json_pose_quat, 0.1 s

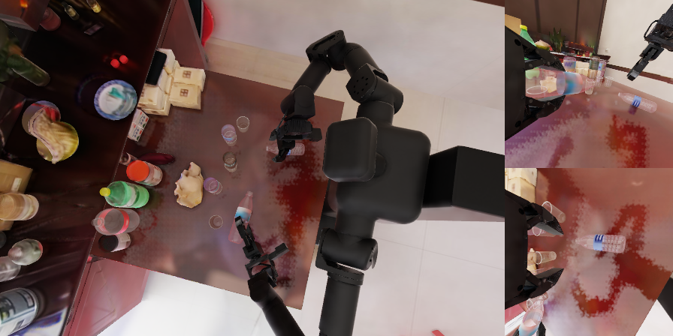R 261 -92 143, 27 18 -95, -34 94 8, 84. L 320 232 144, 58 -74 -35, -36 15 -92, 58. Camera 275 207 1349, 4 -16 -99, -97 -24 0
{"right": {"position": [0.261, -0.092, 0.143], "rotation": [0.152, -0.166, 0.972, 0.066], "gripper": 0.084}, "left": {"position": [0.320, 0.232, 0.144], "rotation": [0.135, -0.343, 0.745, -0.555], "gripper": 0.058}}

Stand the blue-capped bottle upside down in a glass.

{"right": {"position": [0.256, -0.099, 0.141], "rotation": [0.143, -0.161, 0.974, 0.064]}, "left": {"position": [0.330, 0.234, 0.158], "rotation": [0.162, -0.266, 0.776, -0.549], "gripper": 0.017}}
